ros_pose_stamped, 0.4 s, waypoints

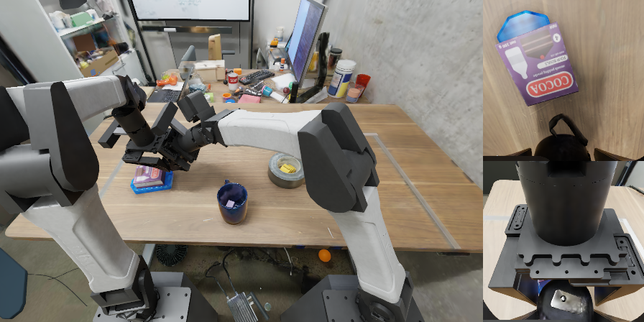R 350 233 112, 16 81 -56, 99 -12 11, 60. L 355 256 110, 12 -7 -99, 98 -12 13, 74. Camera -61 26 545, 69 2 -73, 2 -100 -1
right_pose: {position: {x: 0.3496, y: 0.2329, z: 0.1121}, orientation: {x: -0.644, y: -0.605, z: -0.381, w: 0.271}}
right_gripper: {position: 0.0603}
left_pose: {position: {x: 0.3555, y: 0.2560, z: 0.1097}, orientation: {x: 0.750, y: 0.658, z: 0.023, w: 0.068}}
left_gripper: {position: 0.0740}

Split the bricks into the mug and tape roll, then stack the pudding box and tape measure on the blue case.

right_pose: {position: {x: 0.3499, y: 0.2328, z: 0.1135}, orientation: {x: -0.644, y: -0.606, z: -0.380, w: 0.273}}
right_gripper: {position: 0.0192}
left_pose: {position: {x: 0.3546, y: 0.2567, z: 0.1058}, orientation: {x: 0.750, y: 0.659, z: 0.012, w: 0.060}}
left_gripper: {position: 0.0344}
